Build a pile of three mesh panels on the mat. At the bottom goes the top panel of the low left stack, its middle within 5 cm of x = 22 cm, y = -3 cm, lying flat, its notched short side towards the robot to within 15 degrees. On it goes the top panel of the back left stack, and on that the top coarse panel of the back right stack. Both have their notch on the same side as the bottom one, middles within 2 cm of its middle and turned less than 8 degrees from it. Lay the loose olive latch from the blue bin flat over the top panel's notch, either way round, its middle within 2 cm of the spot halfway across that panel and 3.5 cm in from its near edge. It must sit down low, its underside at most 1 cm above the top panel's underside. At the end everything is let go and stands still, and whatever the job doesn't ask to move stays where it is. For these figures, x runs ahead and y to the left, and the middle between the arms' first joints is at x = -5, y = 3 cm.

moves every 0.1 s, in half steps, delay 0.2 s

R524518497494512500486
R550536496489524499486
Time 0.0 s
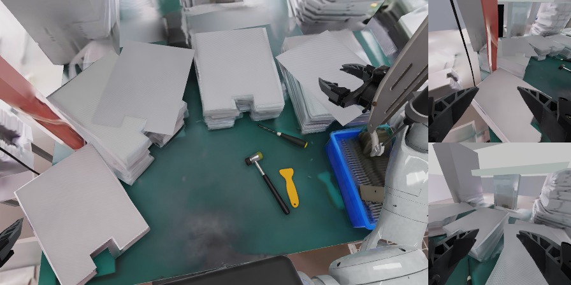C566 R578638370444528578582502557079e592652251 L391637275512559580599502484079e430630167

R534528494492516499493
R534528494492516499486
R551538495487524498486
R533528495492516499493
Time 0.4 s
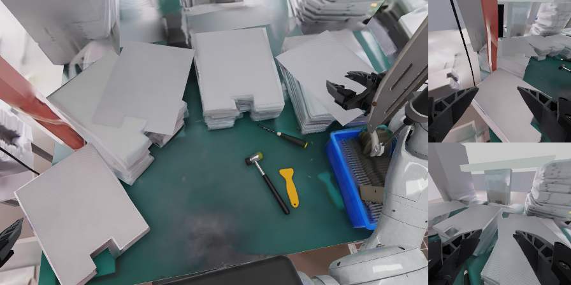C566 R586643369456533583589504545060e591653248 L391637275512559580599502484079e430630167

R532526493492516499486
R550538493489524499486
R534528494493516498492
R533528495492516499486
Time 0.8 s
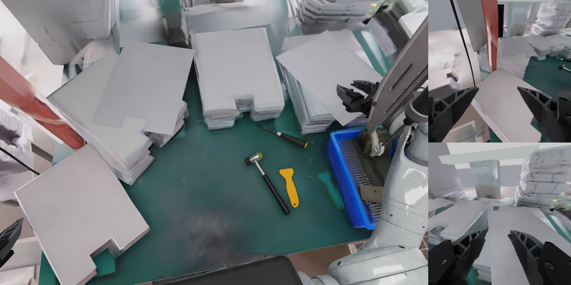C566 R595650368469540586595507531040e589654246 L391637275512559580599502484079e430630167

R550538493489524499487
R533526495492516499493
R529524496493514501485
R537526497492518499486
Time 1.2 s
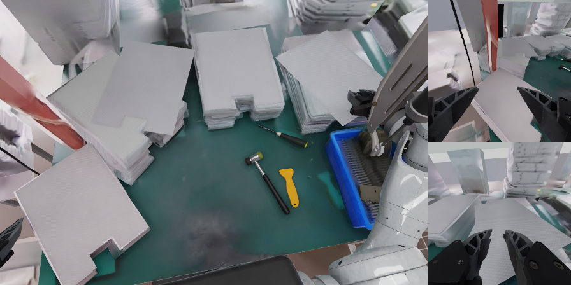C566 R603656367481546587598508517023e587656245 L391637275512559580599502484079e430630167

R536528495492518499493
R520514498496510498500
R517512498497508500486e504498496
R519514497496510501486e504498496
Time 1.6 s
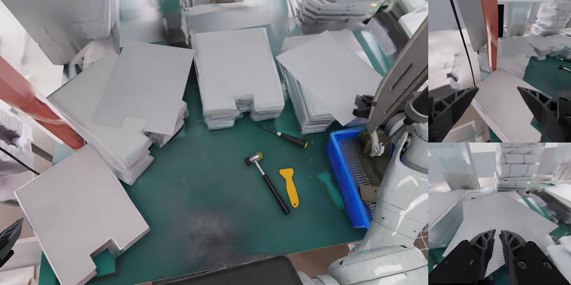C566 R609660366490550586599507508013e585656245 L391637275512559580599502484079e430630167

R517518495494508500500
R511514498496506498500
R511514498497506500500
R510512499496504501500
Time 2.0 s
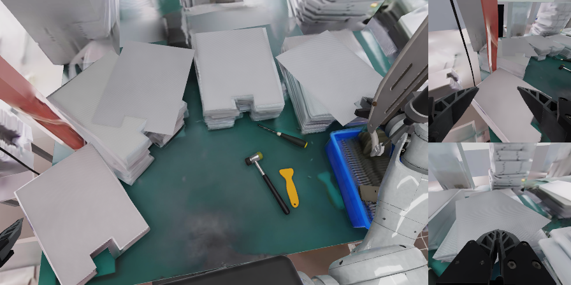C566 R613663366495552585600507501000e586656245 L391637275512559580599502484079e430630167

R511510498496506501500
R513506499499506499500
R508506501
R504504499
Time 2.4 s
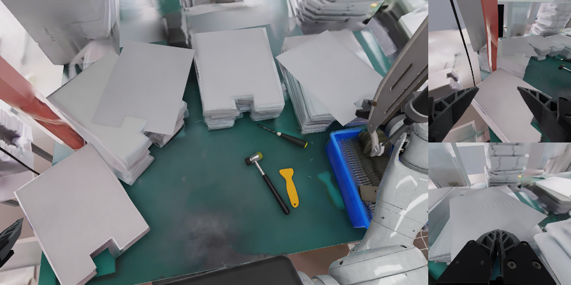C566 R615665366498554584600507498000e585656245 L391637275512559580599502484079e430630167

hold
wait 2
R501504499499492487500
R503506500499484474500
R500510500498480467500
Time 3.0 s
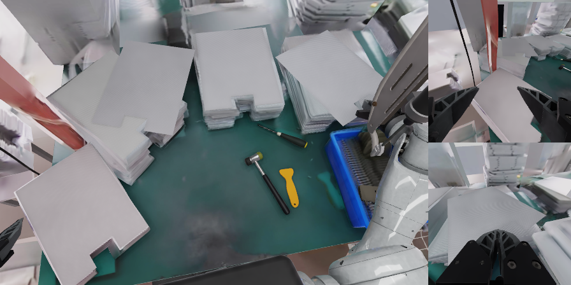C566 R615665366499553584600501501000e587655244 L391637275512559580599502484079e430630167

R499512499498480467500
R497512497498480467500
R499510496499480469500
R497510497498480470500
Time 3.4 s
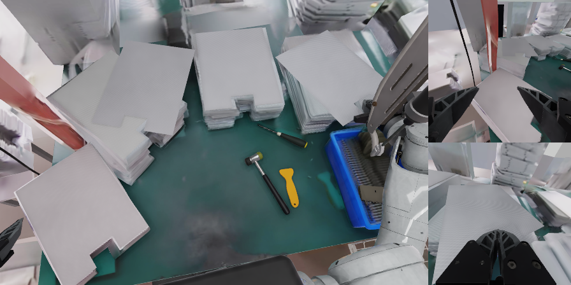C566 R616666366500554584597480513000e593652240 L391637275512559580599502484079e430630167

R499512499498480470500
R499518499498488483500
R500526497498496494500
R492522497499494499500
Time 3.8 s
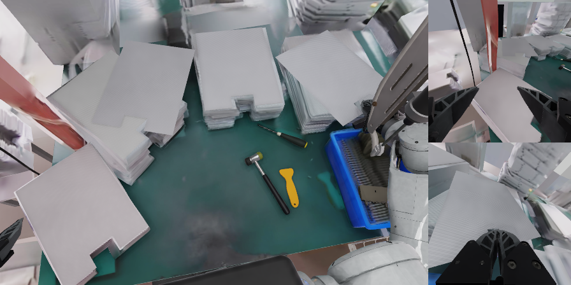C566 R616668366499554584589462525000e598649237 L391637275512559580599502484079e430630167

R485518495500490500500
R478512493499486501500
R473510494498486504500
R468508494497486511500
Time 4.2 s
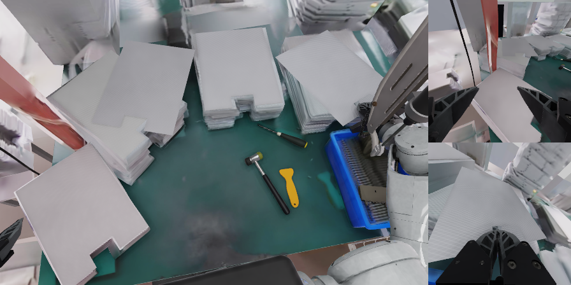C566 R613671365494554584587462530000e598648236 L391637275512559580599502484079e430630167

R465508494493488517500
R463508495491496526500
R462508493488502535500
R459508493488502538500
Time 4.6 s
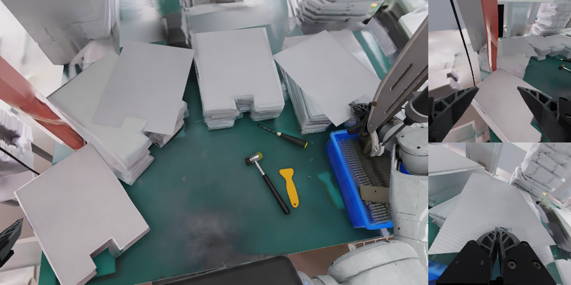C566 R606671365481555582590476537000e598648237 L391637275512559580599502484079e430630167

R461506495488502538500
R462506493490502533500
R462506493490500531500
R466504495495494518500
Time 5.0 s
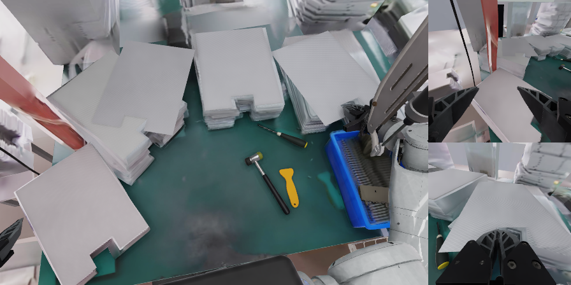C566 R600671364471555578593499536000e597649240 L391637275512559580599502484079e430630167

R472504498497488505500
R473502497499488501500
R473502497499488501500
R475500496499488501500
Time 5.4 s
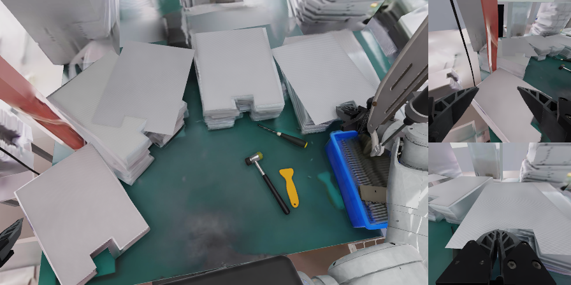C566 R594671363462554575591507541000e596650241 L391637275512559580599502484079e430630167

R479500494500488500500
R490492498500494500500
R503486500497502500500
R507468502
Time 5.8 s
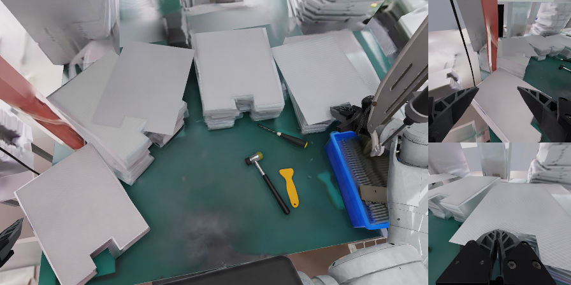C566 R591670362457554572588507547000e598649242 L391637275512559580599502484079e430630167

R505452503503502500500
R503466503
R499486501
R499496501
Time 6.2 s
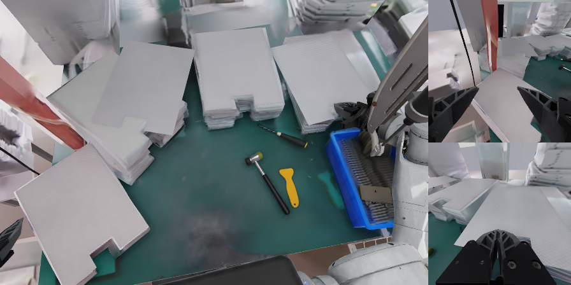C566 R592664362459554573589507545000e599648242 L391637275512559580599502484079e430630167

hold
hold
hold
hold
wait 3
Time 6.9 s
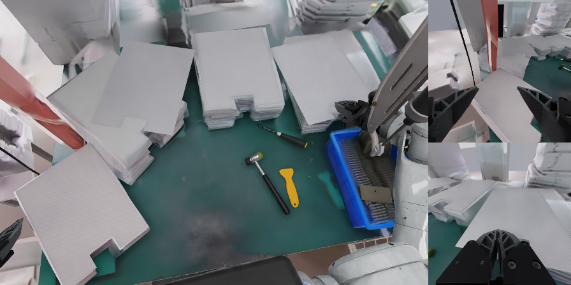C566 R592664363458554573589507545000e599648243 L391637275512559580599502484079e432630167

L496514493499496499500e510502496
L489548475494488500500e540508488
L487590452490478498500e578514479
L496618432486470496500e610512477
L509632420485468495500e629506479
L525624419486470496500e634500488
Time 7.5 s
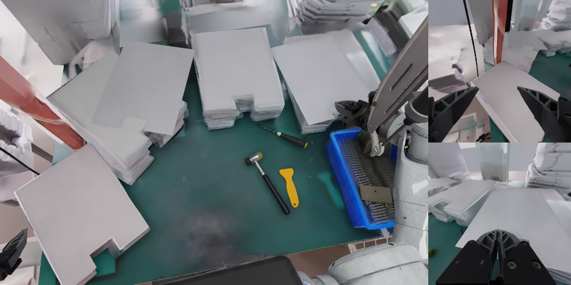C566 R592664363458554573589507545000e599648243 L388653265500564577600501500079e444632164

L534606427486472496500e623492497
L536580444489478497500e597488504
L526546466495488497500e561492505
L513518488e524496503
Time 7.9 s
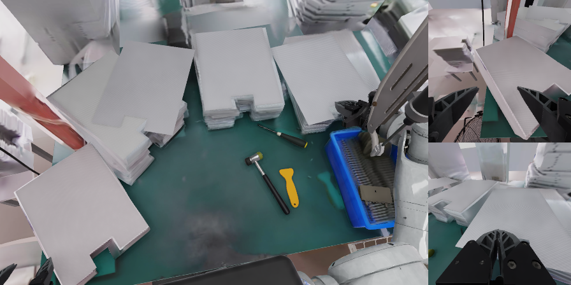C566 R592664363458554573589507545000e599648243 L393676249485571568598500521079e467632163

L504504499
hold
hold
hold
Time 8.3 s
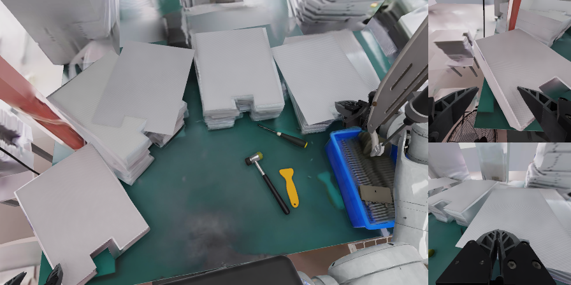C566 R592664363458554573589507545000e599648243 L394677249485572568598500522079e472631163

L503504497500500500483
L504510496500500500483
L504514496500500500473
L504516496499500499481
L506516495499498499473
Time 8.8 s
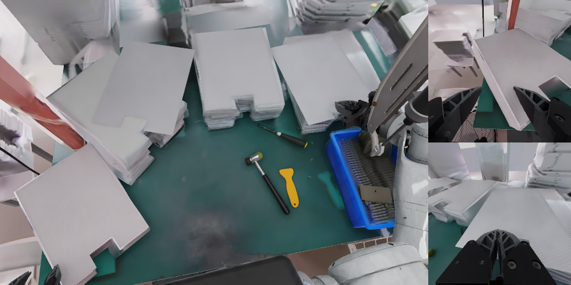C566 R592664363458554573589507545000e599648243 L395679248485572568598500521049e473631163

L506514495500498500481
L506514495500500500474
L506516495500500500482
L504516496499500499482
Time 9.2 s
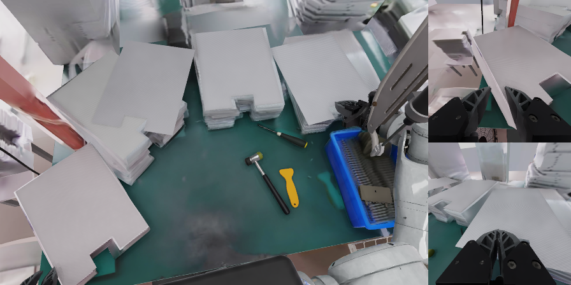C566 R592664363458554573589507545000e599648243 L396681248485572568598500522018e474631164

L504516496499500499491
L501516499
L503516500
L511508509
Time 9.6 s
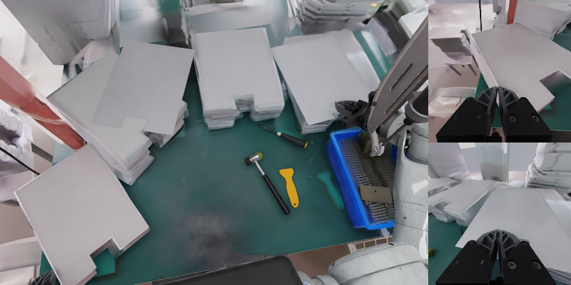C566 R592664363458554573589507545000e599648243 L397684247485572568598501521000e475631164

L520502517
L519502515
L500500500500500500500
L500500500
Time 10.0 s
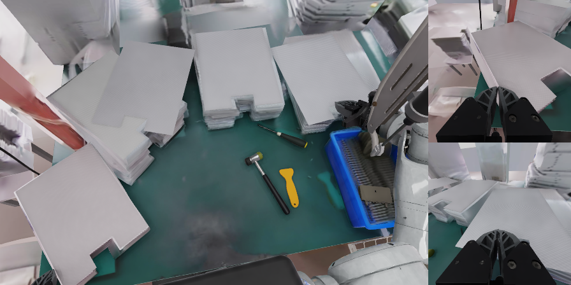C566 R592664363458554573589507545000e599648243 L397685248483572567597502522000e476631164

L497502497
hold
hold
hold
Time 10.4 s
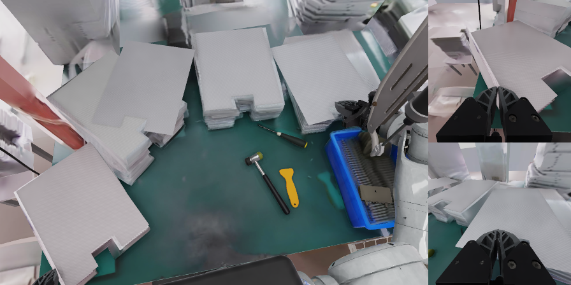C566 R592664363458554573589507545000e599648243 L397685248484572567598502522000e476631164

L501500501500500500515
L503500503500500500515
L504500504500500500510
L508500506499500499487
L508500506499500499486
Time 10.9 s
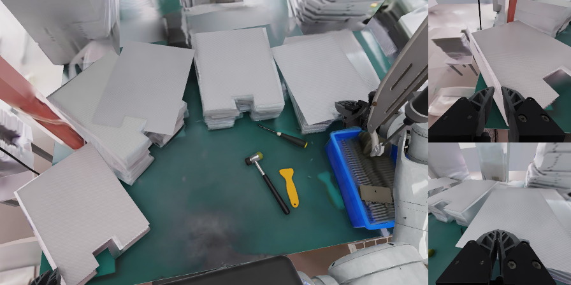C566 R592664363458554573589507545000e599648243 L397684248483572567598503522014e477631164

L507500505
hold
hold
hold
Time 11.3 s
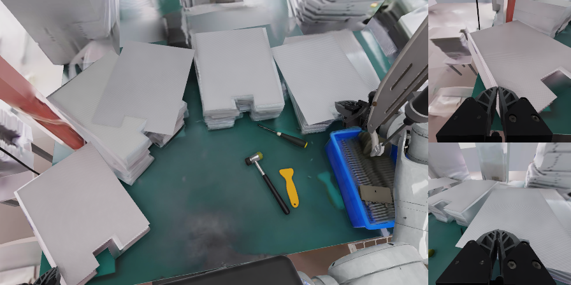C566 R592664363458554573589507545000e599648243 L398684249483573567598502522000e477631165

hold
L506500500
L511502501
L517502501
L521502500
L524502500501504499500
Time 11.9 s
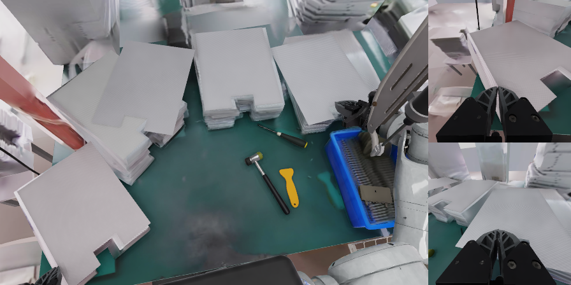C566 R592664363458554573589507545000e599648243 L400684249483572567597503522000e479630165

L524502500
L524502500e505478488
L524502500499504499500e504476486
L523502499
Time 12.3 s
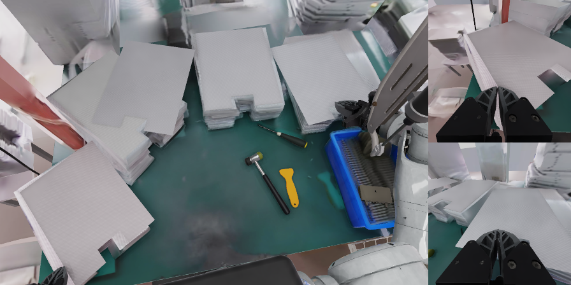C566 R592664363458554573589507545000e599648243 L404684249484572567598503521000e482627164

L518500500
L507490496500502497514
L495482491500502497506e487482485
L484476488500500503526e483480483
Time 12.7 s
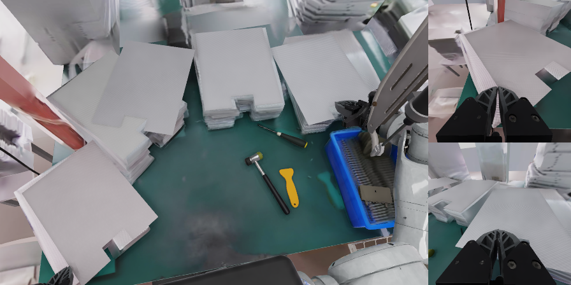C566 R592664363458554573589507545000e599648243 L407683249487572568598501519006e482624162

L484478485497500503523
L484476488499500501514
L482474489
L484474488
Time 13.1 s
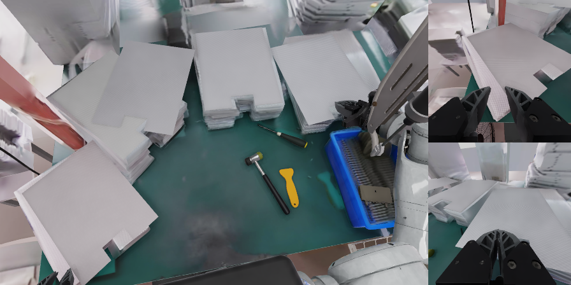C566 R592664363458554573589507545000e599648243 L405678247486572567598501519030e480621160

L484474488
L488484492
L493494498
hold
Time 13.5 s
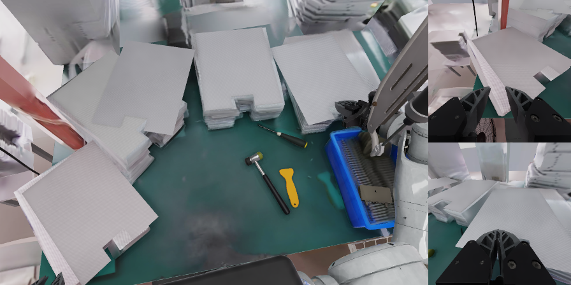C566 R592664363458554573589507545000e599648243 L403675245486573567598502519030e479621160

hold
L501498507503502500500e497504500
L505496530507506499500e490516504
L516494563513512499500e478532509
L527488594521518500500e469548517
L538476621527526500500e457562524
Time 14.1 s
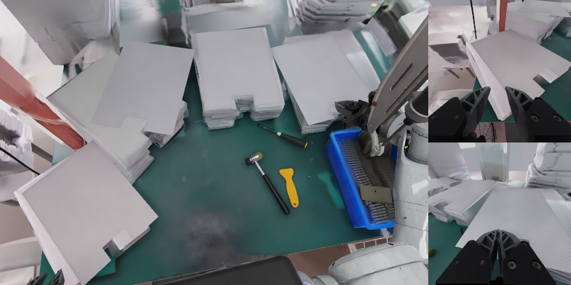C566 R592664363458554573589507545000e599648243 L405674253490568572599500513030e475626161

L550464640533532501500e445574535
L563448655537536502500e436578546
L577432662538540507500e427582559
L590412661539546511500e419580574
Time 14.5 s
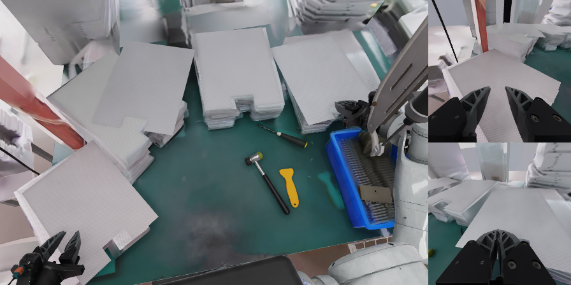C566 R592664363458554573589507545000e599648243 L416666282508551586599502489030e463639169

L601396653539548514500e410576588
L611386640541550519500e405564601
L620380621540552526500e401550609
L624382598536552532500e398534617
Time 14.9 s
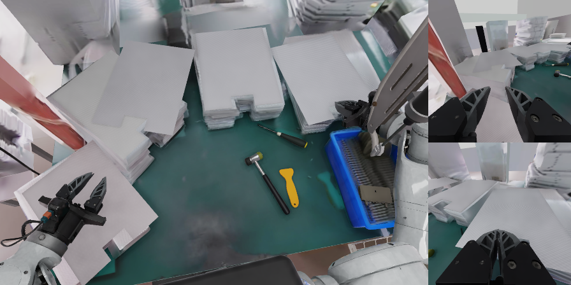C566 R592664363458554573589507545000e599648243 L434648309531531590591517462030e448651184

L624388577535550536500e399516621
L617400557533546540500e401496620
L605416540530540546500e404478615
L592434528528536550500e409462608
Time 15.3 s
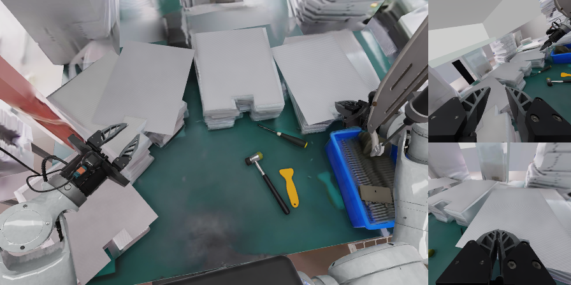C566 R592664363458554573589507545000e599648243 L459626325555522580565549442030e428654206

L577450520524532551500e413446598
L556466515521524551500e420436584
L536476513520518549500e429428571
L519486512517514549500e438426557
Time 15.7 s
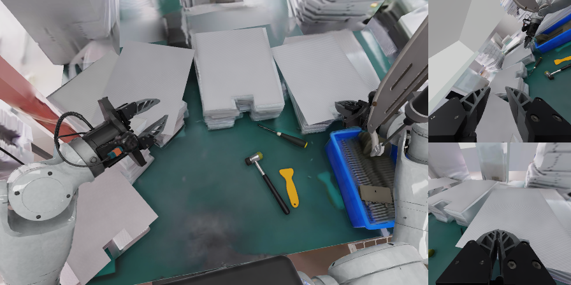C566 R592664363458554573589507545000e599648243 L476615330562532571524579443030e409644227

L502492514514510546500e446426545
L489496515512506540500e454430533
L479498516511502536500e462436520
L475496514508500530500e469444514
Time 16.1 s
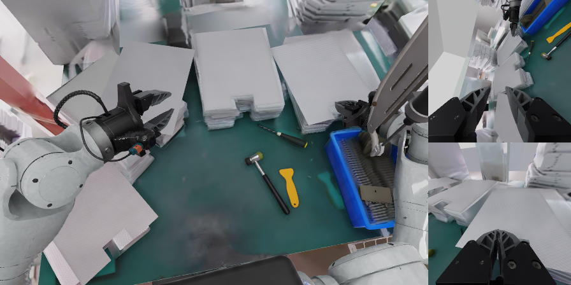C566 R592664363458554573589507545000e599648243 L477614332556543571497586450030e399632235

L477496513506498524500e478454509
L480496510505498517500e486468505
L487498506504498510500e492482499
L493498504e497492500
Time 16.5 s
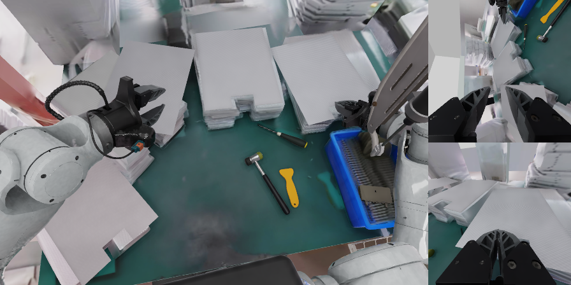C566 R592664363458554573589507545000e599648243 L472614334547549573482587453030e394623237

hold
hold
hold
hold
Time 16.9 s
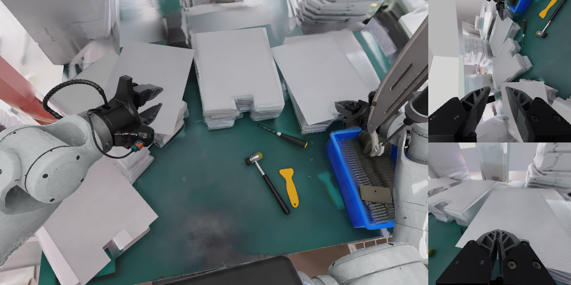C566 R592664363458554573589507545000e598649243 L471614335546549574481587454030e393621237

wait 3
R478504517512496505514
R455506534526490509510
R442512538529488512516
R444508539529488512510
R439508525526486509512
R434508510525486504507
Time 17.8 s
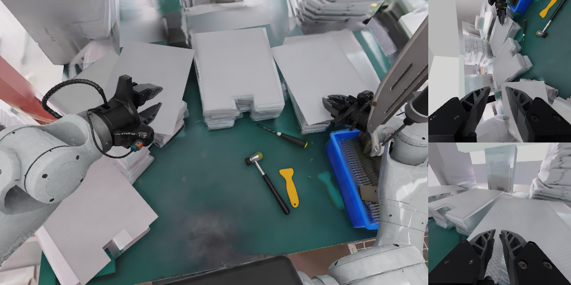C566 R580665370448533579583501555020e592653244 L471614335546549574481587454030e393621237

R433506490523484499507
R432506478519484494500
R452504479512488495500
R454504472510490494500
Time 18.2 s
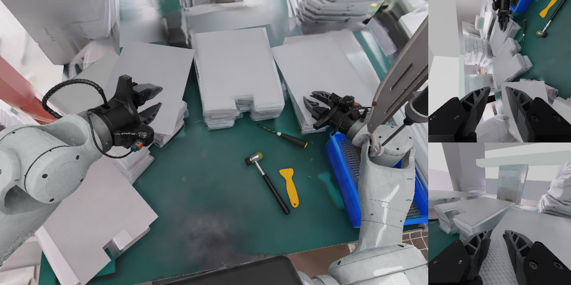C566 R567665369440522577577490563029e587655243 L471614335546549574481587454030e393621237

R446500463513488488500
R440504460513486488500
R442502458513486488500
R442502455511486488500
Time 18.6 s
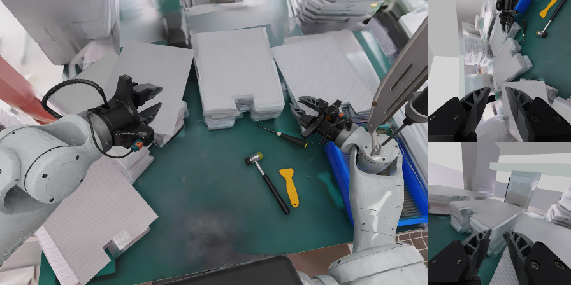C566 R556665362434519573570478568029e585656237 L471614335546549574481587454030e393621237

R442502455511486488500
R440502457513488488500
R439502455513486488500
R440502457512486489500
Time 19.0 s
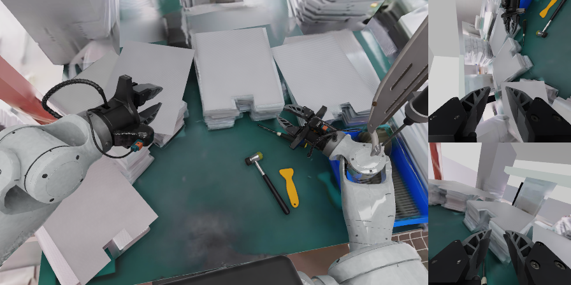C566 R546665355430519569561466571029e584656232 L471614335546549574481587454030e393621237

R442500458513486488500
R439500455513486488500
R442500455512488489500
R442500455512486489500
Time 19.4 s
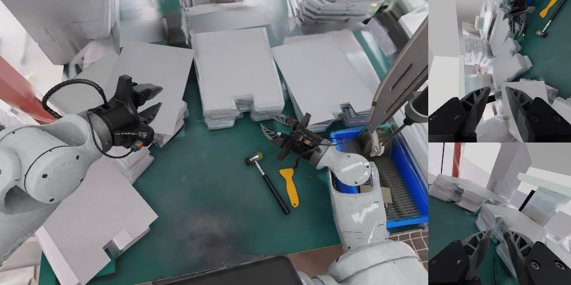C566 R533665345425519563549453573029e582655226 L471614335546549574481587454030e393621237

R439500455513486488500
R446498460512488489500
R463498474506492495500
R471498480506494495500
